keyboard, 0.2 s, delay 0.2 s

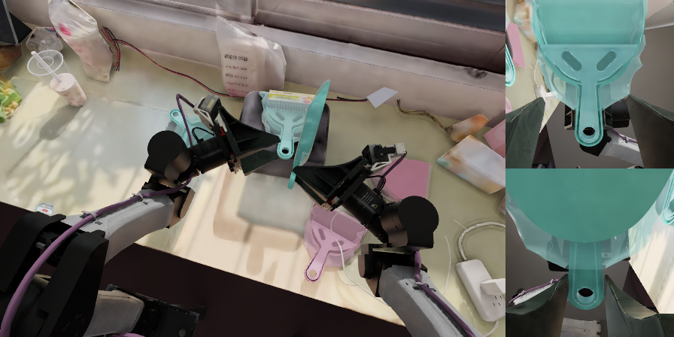R 90 474 216, -70 -7 71, 5 99 14, 35. L 35 471 269, 91 -9 40, -4 -99 -14, 82. Camera 702, 0 90 43, 100 0 0

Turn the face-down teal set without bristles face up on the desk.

R> x35 L> d10 r3 s2 i1 e1 x1
